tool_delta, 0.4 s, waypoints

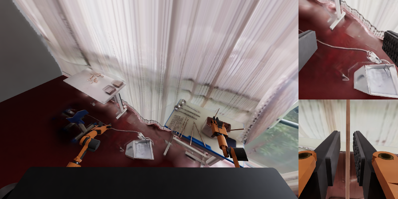R 548 713 491, 36 26 90, 93 2 -38, 15. L -398 812 499, -1 67 75, 100 0 2, 72. Base. Camera 883, 0 70 71, 100 1 0

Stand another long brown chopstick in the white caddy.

R506499482500495500502 L500500500500500500500 B500500500
